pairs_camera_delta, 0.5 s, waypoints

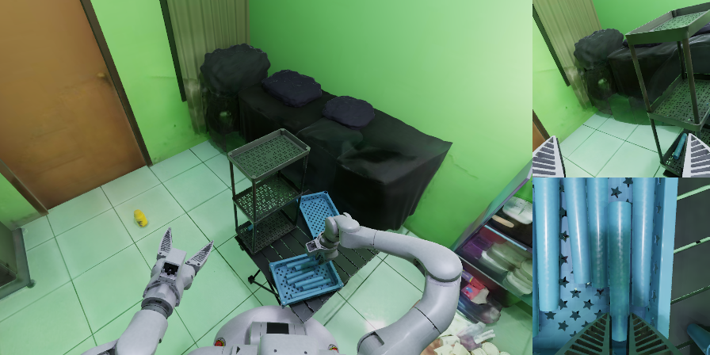R 239 377 1225, -5 62 78, -31 -75 58, 15. L -224 178 798, 5 -44 90, 94 32 10, 119. Camera 1187, 2 -70 -72

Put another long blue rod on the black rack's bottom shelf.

R: position x=+0 y=-32 z=-32 rotation rx=+0.2 ry=-0.2 rz=+0.2 grip=-8
